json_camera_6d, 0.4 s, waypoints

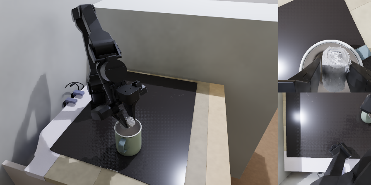R -32 93 627, 36 90 24, -69 43 -58, 27. Camera 566, 0 -81 -58
{"arm": {"position": [-0.032, 0.093, 0.627], "rotation": [0.623, -0.045, -0.781, -0.694, 0.429, -0.578], "gripper": 0.027}}

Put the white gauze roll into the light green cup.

{"arm": {"position": [-0.032, 0.122, 0.648], "rotation": [0.622, -0.050, -0.781, -0.690, 0.435, -0.578], "gripper": 0.027}}
